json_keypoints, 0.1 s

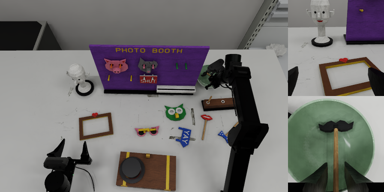R 580 -348 57, 50 3 -87, 45 -86 23, 23. L 241 300 99, 99 -4 -11, -4 -100 2, 88. Camera 5 0 908, 49 1 -87, 1 -100 -1
{"right": {"points": [520.7, -352.0, 160.6, 570.7, -329.7, 51.7, 589.9, -366.5, 61.3]}, "left": {"points": [121.5, 304.8, 112.7, 238.3, 245.7, 99.8, 242.8, 353.3, 98.2]}}

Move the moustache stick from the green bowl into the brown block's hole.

{"right": {"points": [522.3, -349.3, 161.5, 577.8, -337.6, 55.3, 586.8, -354.9, 60.0]}}
